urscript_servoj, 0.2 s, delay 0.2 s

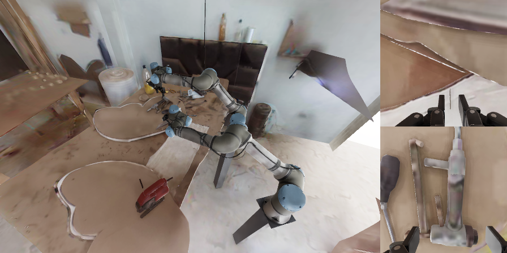R joints -125 -138 -44 -90 87 -72, 567 -888 178, -3 -3 -100, 59 -81 0, 87. L joints -137 -157 -34 -69 89 7, 525 -472 25, 12 -17 -98, -82 -58 1, 22. Camera 580 462 1005, -17 -69 -70, -97 23 0
servoj([-2.1887, -2.4070, -0.7697, -1.5698, 1.5098, -1.2480]) # right
rq_move(1) # right
servoj([-2.3956, -2.7432, -0.5870, -1.1973, 1.5582, 0.1246]) # left
rq_move(191) # left

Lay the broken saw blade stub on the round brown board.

servoj([-2.3939, -2.7455, -0.5976, -1.1849, 1.5578, 0.1260]) # left
rq_move(192) # left
